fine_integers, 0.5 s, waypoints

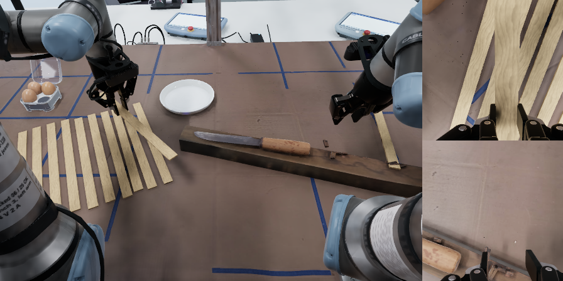R 369 -310 143, 33 7 -94, 15 -99 -2, 45. L 464 261 103, -1 0 -100, -68 73 1, 24. Camera -149 -14 601, 70 3 -71, 2 -100 -3
36856,-30976,14297,-30418,-2279,-5304,4533,46383,26124,10341,11487,-29199,-81,2365

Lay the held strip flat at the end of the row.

35476,-44482,8698,-31167,4345,-4676,4554,40971,43376,10429,9044,-30065,-78,17
